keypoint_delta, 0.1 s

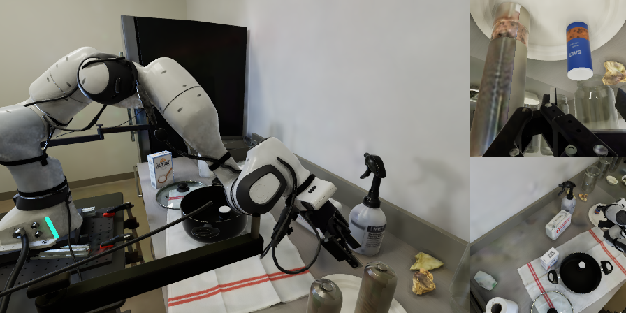R 281 413 431, 65 70 -29, 40 0 92, 62. Camera 564, 0 36 93, 100 0 0

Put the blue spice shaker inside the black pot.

R506518503502502506497502498
